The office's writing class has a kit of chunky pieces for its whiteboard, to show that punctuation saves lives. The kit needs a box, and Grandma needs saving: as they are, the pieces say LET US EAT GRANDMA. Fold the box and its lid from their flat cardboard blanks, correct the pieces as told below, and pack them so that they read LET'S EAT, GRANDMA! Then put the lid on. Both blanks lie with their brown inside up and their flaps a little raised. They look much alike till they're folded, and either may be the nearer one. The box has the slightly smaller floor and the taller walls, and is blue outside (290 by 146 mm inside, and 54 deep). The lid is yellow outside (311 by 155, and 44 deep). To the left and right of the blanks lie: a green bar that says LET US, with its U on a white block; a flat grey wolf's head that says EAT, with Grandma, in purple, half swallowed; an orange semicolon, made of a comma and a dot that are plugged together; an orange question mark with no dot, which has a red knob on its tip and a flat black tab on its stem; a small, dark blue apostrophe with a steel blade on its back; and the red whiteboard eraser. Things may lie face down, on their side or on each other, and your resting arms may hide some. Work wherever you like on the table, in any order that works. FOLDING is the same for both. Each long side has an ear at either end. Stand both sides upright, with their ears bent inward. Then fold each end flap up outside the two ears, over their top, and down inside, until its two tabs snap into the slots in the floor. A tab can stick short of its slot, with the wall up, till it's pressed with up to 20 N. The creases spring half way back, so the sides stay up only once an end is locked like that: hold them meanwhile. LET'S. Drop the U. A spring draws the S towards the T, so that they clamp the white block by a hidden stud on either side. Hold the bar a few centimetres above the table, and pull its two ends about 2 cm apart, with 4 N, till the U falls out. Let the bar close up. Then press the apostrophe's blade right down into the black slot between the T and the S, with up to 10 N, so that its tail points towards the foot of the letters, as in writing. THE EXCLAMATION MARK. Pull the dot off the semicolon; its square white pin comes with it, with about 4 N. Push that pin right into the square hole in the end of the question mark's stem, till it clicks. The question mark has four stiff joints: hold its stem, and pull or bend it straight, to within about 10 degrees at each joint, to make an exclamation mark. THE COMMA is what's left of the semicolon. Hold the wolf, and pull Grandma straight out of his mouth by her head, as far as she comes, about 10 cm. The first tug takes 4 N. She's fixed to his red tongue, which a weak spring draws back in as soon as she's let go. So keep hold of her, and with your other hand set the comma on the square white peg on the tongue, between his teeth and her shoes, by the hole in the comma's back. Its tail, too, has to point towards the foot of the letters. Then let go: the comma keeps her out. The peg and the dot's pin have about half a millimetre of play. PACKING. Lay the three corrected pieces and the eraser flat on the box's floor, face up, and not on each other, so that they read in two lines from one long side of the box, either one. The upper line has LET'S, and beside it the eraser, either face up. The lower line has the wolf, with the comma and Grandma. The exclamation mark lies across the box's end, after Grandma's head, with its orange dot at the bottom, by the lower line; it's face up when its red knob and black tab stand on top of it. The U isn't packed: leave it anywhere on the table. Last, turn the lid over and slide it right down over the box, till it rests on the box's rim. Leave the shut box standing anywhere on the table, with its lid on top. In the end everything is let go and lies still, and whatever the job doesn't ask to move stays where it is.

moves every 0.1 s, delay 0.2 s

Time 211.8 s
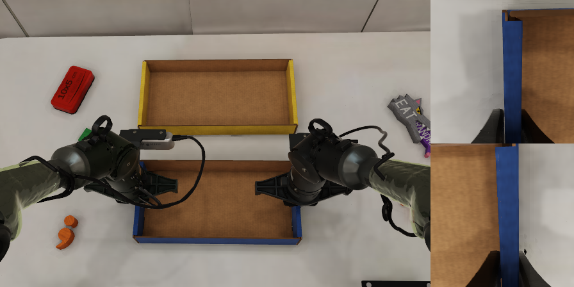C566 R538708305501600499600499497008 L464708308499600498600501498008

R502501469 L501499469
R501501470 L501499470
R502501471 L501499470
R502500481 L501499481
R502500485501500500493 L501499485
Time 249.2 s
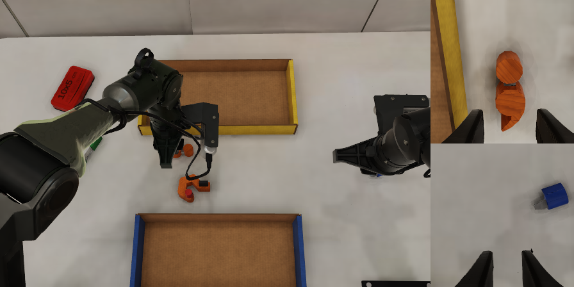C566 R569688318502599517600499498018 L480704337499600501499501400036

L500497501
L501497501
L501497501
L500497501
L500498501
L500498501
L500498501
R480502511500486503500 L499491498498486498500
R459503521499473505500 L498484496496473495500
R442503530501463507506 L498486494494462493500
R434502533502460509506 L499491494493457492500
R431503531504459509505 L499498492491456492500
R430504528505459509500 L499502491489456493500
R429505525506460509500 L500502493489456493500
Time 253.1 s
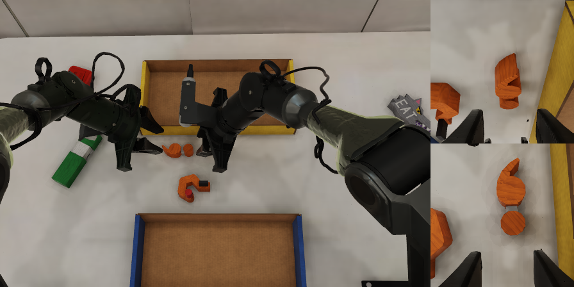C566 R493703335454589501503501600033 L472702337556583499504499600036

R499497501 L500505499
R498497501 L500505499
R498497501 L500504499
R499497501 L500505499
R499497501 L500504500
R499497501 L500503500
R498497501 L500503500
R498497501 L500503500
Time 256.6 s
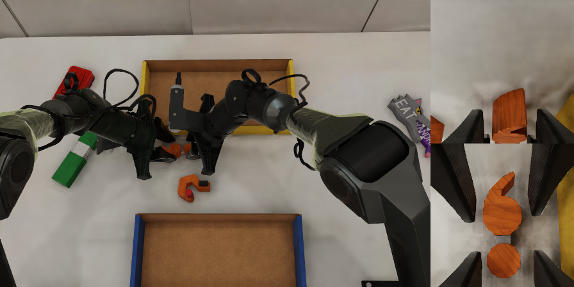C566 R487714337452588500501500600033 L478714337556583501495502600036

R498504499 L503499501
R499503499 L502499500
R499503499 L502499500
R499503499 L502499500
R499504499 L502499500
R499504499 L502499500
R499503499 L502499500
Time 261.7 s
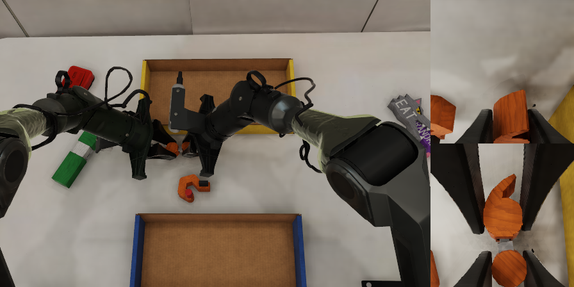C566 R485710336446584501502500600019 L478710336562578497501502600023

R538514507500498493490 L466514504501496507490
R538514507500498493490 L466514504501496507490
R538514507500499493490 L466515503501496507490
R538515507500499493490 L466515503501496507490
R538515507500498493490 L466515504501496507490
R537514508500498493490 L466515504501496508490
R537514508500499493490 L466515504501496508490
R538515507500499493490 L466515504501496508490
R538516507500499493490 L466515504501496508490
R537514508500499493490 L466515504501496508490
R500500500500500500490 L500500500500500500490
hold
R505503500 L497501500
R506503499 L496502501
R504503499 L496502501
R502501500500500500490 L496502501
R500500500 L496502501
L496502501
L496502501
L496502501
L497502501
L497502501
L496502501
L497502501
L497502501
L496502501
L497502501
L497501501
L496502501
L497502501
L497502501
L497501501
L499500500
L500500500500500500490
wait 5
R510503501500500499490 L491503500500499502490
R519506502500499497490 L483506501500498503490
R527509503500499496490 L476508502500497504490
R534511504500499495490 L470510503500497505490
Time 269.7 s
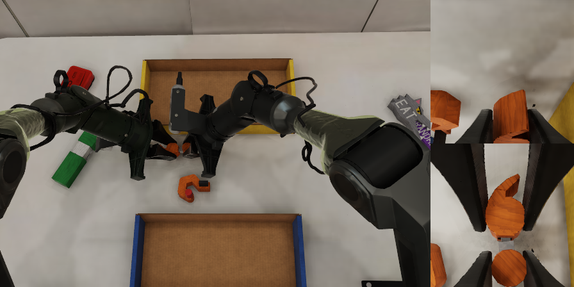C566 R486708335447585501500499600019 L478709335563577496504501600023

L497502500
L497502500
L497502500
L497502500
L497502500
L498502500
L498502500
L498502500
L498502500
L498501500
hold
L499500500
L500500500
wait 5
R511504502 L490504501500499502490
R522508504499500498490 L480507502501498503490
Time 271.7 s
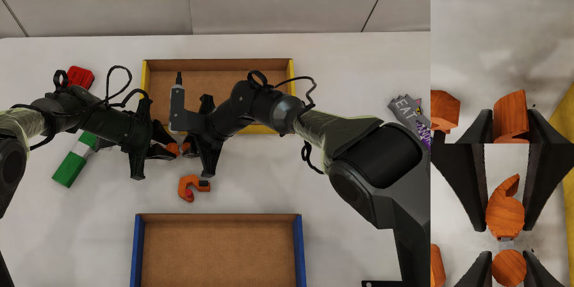C566 R486708335447585501500499600019 L478709335563577496504502600023

R532511505499500497490 L470510503501497504490
R541514507499501495490 L461513504501496506490
R549516510499501493490 L454515506501495507490
R555518512500501492490 L450518509502494509490
R560521514500502491490 L445521510502493510490
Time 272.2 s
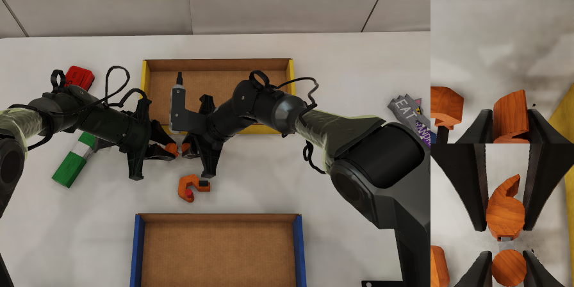C566 R486707333445583499499500600019 L478707334565576494505503600023

R554522516500502491490 L451522512503492511490
R549523517500503491490 L455523513503491511490
R547524517500503490490 L458523513503491512490
R544524517500503490490 L460523514503491512490
R541523518500503491490 L463523514503491512490
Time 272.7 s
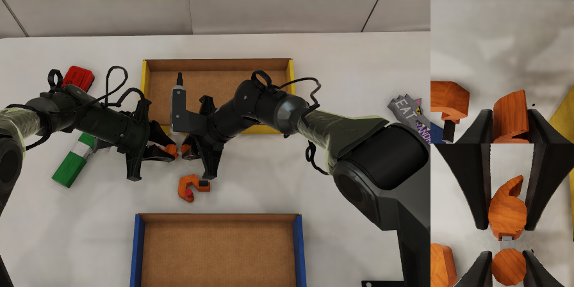C566 R486707333444583499498500600019 L478707333566575494506503600023

R538523517500503491490 L465522513503492511490
R535522516500503492490 L468521512503493510490
R521516508500502494490 L483513506501496506490
R498506497 L506500498
R493504494 L510498496499501498490
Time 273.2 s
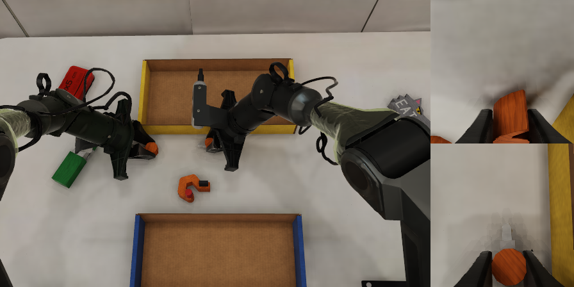C566 R499713339453588501499499600019 L465714338555583502496500600023

R493504495 L510498496499502498490
R494503495 L510498496499502498490
R494503496 L510498496499502498490
R494503496 L510498496499502498490
R494503496 L510498496499502498490
R494503495 L511498496500503498490
R494503496 L511498496500503498490
R495503497 L510498496500503498490
R496503497 L510498496499502498490
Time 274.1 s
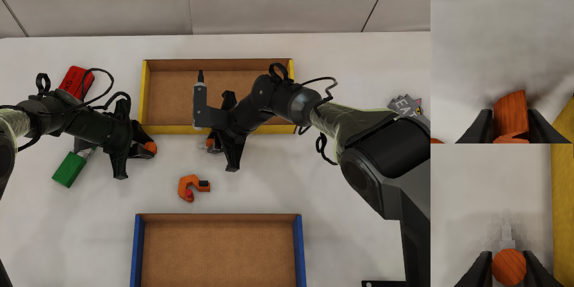C566 R498713338453588500499499600019 L465714338555583502495500600023

R496503497 L510498496499502498490
R496503498 L510498496499503498490
R496503498 L510498496500503498490
R496503498 L511498496500502498490
R496503498 L510498496499502498490
R496502498 L510498496499502498490
R497502498 L510498496500503498490
R497501499 L510498496500503498490
R497501499 L510498496500503498490
R497501499 L510498496499502498490
R497501499 L510498496499502498490
R497501499 L510498496499502498490
R497501499 L510498496500503498490
R497501499 L510498496500503498490
R498501499 L510498496500503498490
L510498496499502498490
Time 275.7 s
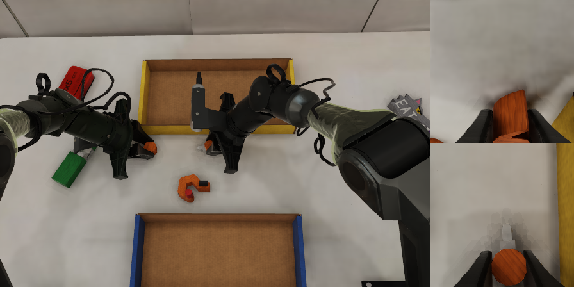C566 R497713337453588500499500600019 L465714338555584502495500600023

L510498496499502498490
L509499496499502498490
L509499496499502498490
L508498497
L508498497
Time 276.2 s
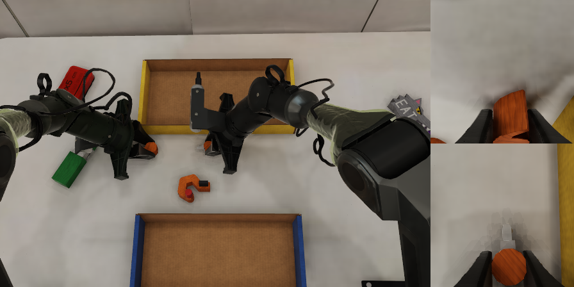C566 R497713338453588500499500600019 L466714338555584502496500600023

L508498497
L508498497
L507498497
L507498497
L507498497
L506499497
L506499498
L506498498
L506498498
L505498498499501498514
L505498498499501498514
L505498498500501498511
L505497498
L505497498
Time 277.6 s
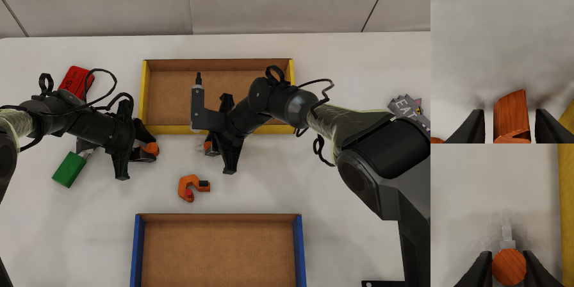C566 R497714337453588500500500600019 L467714337555584502497500600035

L505497498
L498476497
L492455497
L493460497
L495475499
L499490500
L501494501
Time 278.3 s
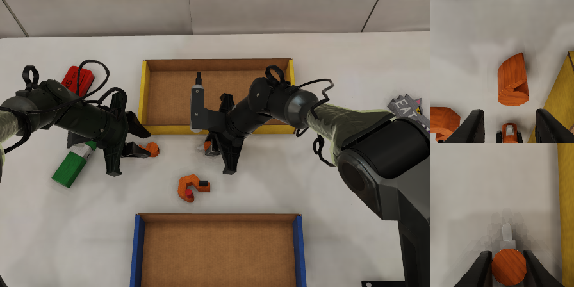C566 R497714337453588500500500600019 L465705336556583501498500600035

L501494501
L501494501
L501494501
L502494501
L502494501
L501495502
L501495502
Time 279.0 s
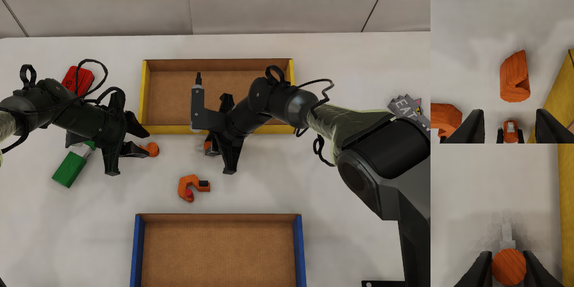C566 R497714337453588500500500600019 L465705336556583500498501600035

L501495502
L501495502
L501496502
L501496502
L501496501
L501496501
L501496501
L501496501
L501496501
L501496501
L500497501
L500498501
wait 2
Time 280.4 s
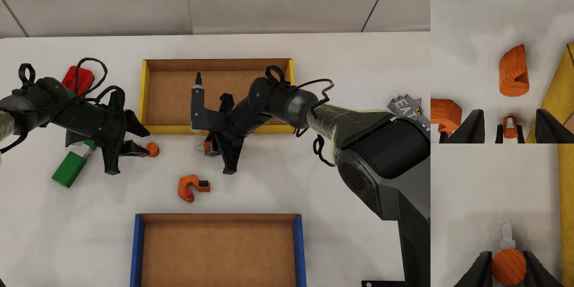C566 R497714337453588500500500600019 L465703336556583501498500600035

R507500491500501501490 L512495493500500500495
R513501482 L524490486500501500495
R515499482 L527490483
R516499481 L529494477499501501492
R517499480500500501490 L530496474499500501493
R518498481 L529497475
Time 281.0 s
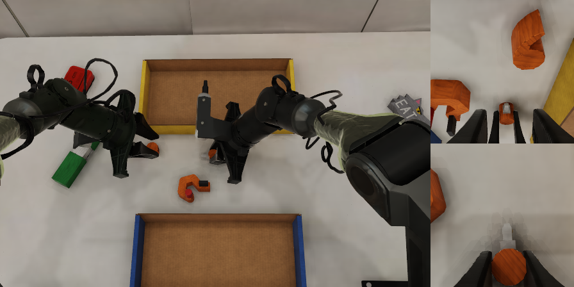C566 R500714331452588500501501600019 L472700332556583500501500600027

R518498482501500502490 L528497474499499501493
R517498484 L525497475500499501493
R515497486 L522497476
R512497489 L518498480
R508497494 L511500488
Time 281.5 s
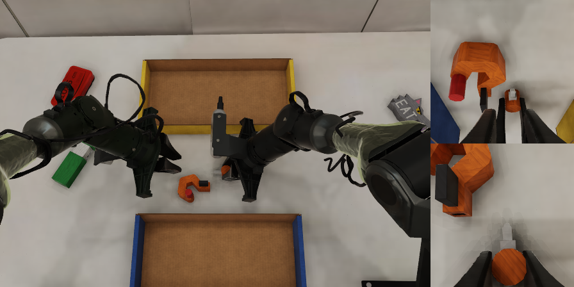C566 R507714323451587500502501600019 L484697321555584498502500600018

R508497495502500501490 L505501494
R508497494 L501502498
R509497493 L500503499
R508497494 L500503499
R507497496 L501503499
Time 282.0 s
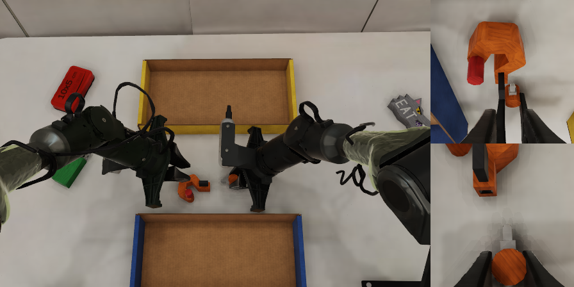C566 R510714318451587500503501600019 L486696318555584499502500600018

R507496496502500501490 L500503499
R507496496 L500503499
R506496497 L501503499
R504496500 L500503499
R503497501 L500503499
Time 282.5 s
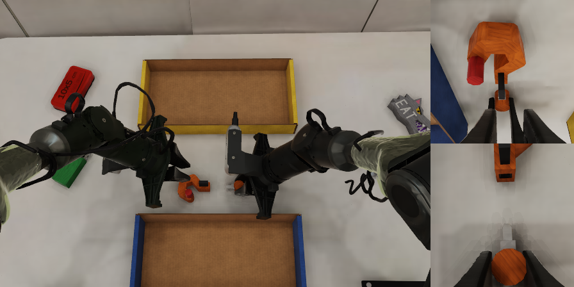C566 R512714316450587501503501600019 L486696318555584499502500600018

R502497502 L500503499
R501497502 L500503499
R501496503 L500503499
R501496503 L501502499
R501496502
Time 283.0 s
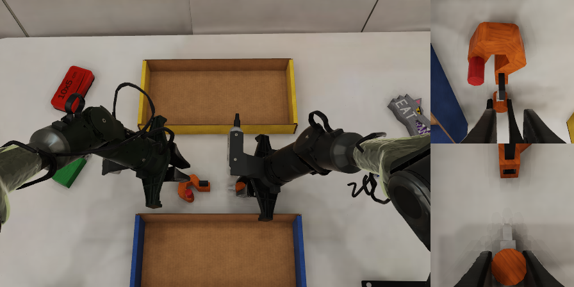C566 R513714315450587501503500600019 L486697318555584499501500600018

R501496502
R501496503
R501497502
R501496502
R501497503
R501497502
R501496502 L506510499
R501497503 L511517498499499500500
R501497503 L512520497
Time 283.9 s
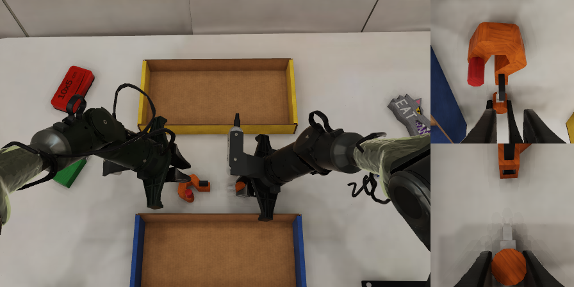C566 R513714315450587501503500600019 L487697318555583499500500600018

R501496502 L510520498
R501497502 L508517499
R501497502 L508515499
R501497502 L506513500
R501497502 L505512500
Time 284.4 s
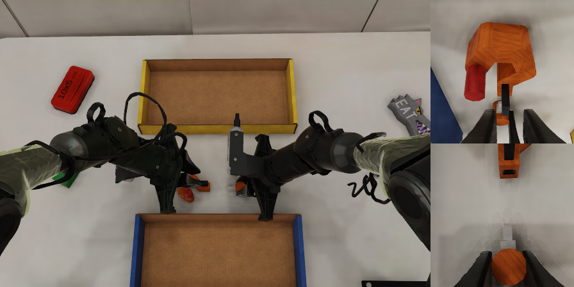C566 R513714315450587501503500600019 L492704317555583500498501600018

R501497502 L505511500
R501497502 L504508500
R501497502 L504507500
R501497502 L504508501
R501498501 L503507501
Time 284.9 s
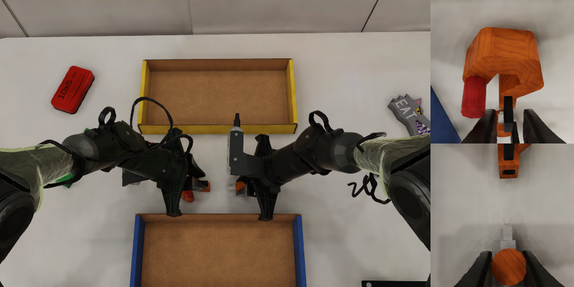C566 R513714316450587502503500600019 L493707317555584500498502600018

L502505501
L501503501
L501502501
L501502501
L501502501
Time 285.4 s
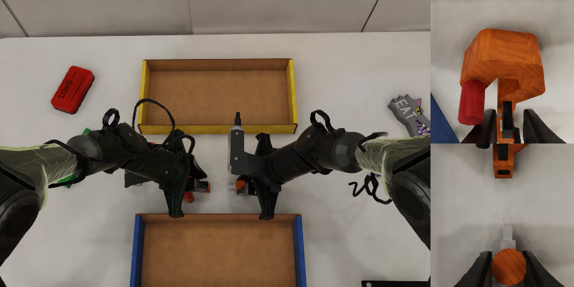C566 R513713316450587502503499600019 L494708317555584500498502600018

L501502501
L500502501
L500502501
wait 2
L500501501501500500482
L500501501501500500482
L500501501500500500495
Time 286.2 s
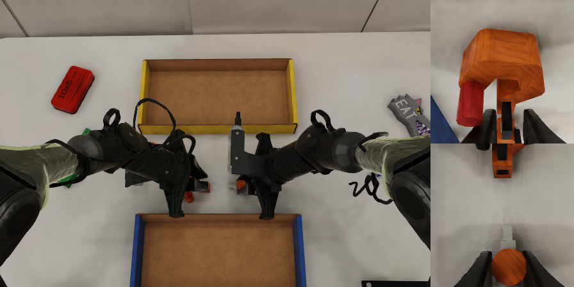C566 R513713316450587502503499600019 L494708317555584500499501600006

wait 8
R493500501
R488501502 L500500500
R485501503
R488501503
R490502503
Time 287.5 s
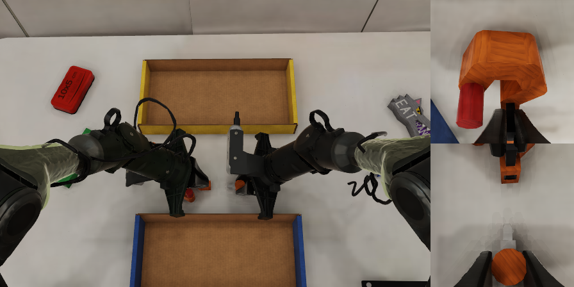C566 R511713316449586502503499600019 L494708318555583500499501600005

R490503504
R489503505500501500490
R489503505
R489503506
R491503505
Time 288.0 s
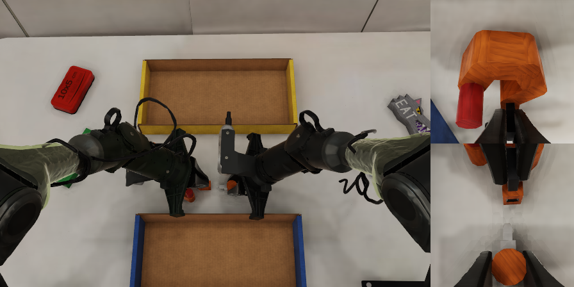C566 R507713316449586501503501600019 L494708318555583500499501600005

R494503505
R496502505
R497502505
R497502505
R497502505
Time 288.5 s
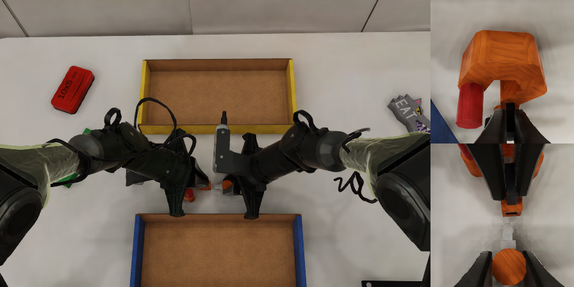C566 R506713316448586501504501600019 L494708318555583500499501600005

R498502505
R498502505
R498502505
R498502505
R498502505
R498502505
R498502505
R498502505
R498502505
R498502503
R499502502
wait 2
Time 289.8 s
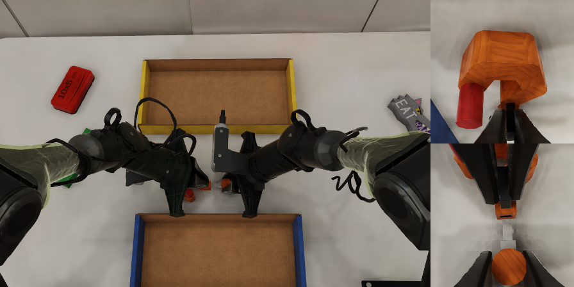C566 R505714317449586502504500600019 L494708318555584500499501600005

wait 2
R496500500
R492500500501498500490
R490500499
R490500499
R491500499
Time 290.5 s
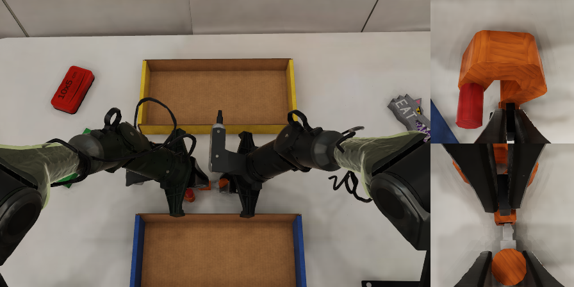C566 R503714317449586502502499600019 L494708318555584500499501600005

R491499500
R489499499
R488499499
R492499499
R493499498 L502500499
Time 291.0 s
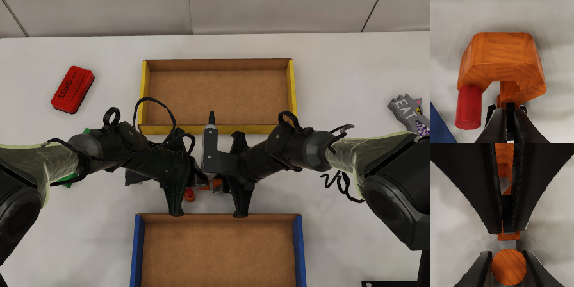C566 R501714317450586502502499600019 L494708318555584500499501600005

R493499498 L502500498
R493499498 L502500498
R493499498 L502500498
R493499497 L502500498
R493499498 L502500498
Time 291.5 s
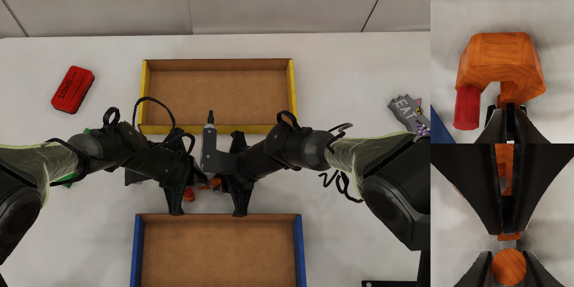C566 R501714318450587502502498600019 L494708318555584500498501600005

R494499498 L502500498
R494499498 L502500498
R494499497 L502500498
R494499497 L502500498
R494499498 L502500498
R494499497 L502500498
R494499497 L502500498
R494499498 L502500498
R494499497 L502500498
R497499499 L501500499
R500500500 L500500500
R503500501 L499500501
R506500502500500500490 L498500502
R504500502500500500514 L499500502500500500514
R502500500500500500514 L499500501500500500514
R501499499499501500511 L499499501500500500510
L499498501
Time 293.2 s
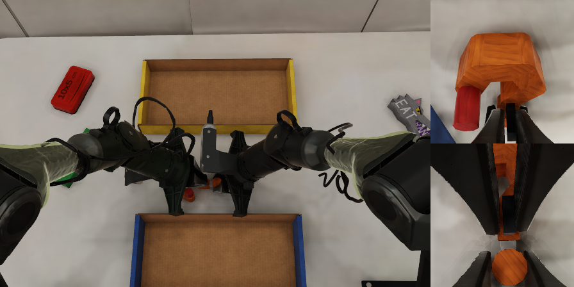C566 R501714318450587502501498600031 L493709318555584500499501600017

R501499500 L499498501
R500499499 L499497501
R507488499 L492486501
R515477498 L484475501
R521467498 L478466501
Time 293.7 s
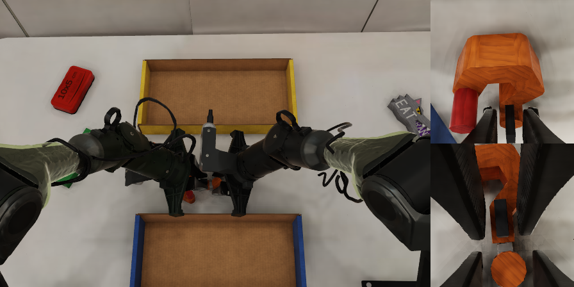C566 R501713318450587503503498600032 L493707317554584499500501600018

R525464496 L475463502
R520477495 L481474502
R514490494 L489486502
R509499493 L494493502
R507500494 L496495503
